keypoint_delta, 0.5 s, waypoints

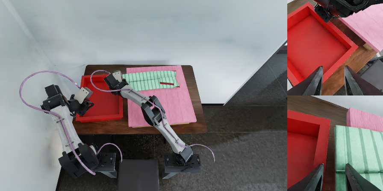R -132 897 668, 7 63 78, 95 -28 14, 29. L -270 737 410, 44 72 54, 79 -1 -62, 30. Camera 1009, 2 85 53, 100 -2 0

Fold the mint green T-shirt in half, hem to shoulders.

R503501503501502497493505497 L500500500500500500500500500
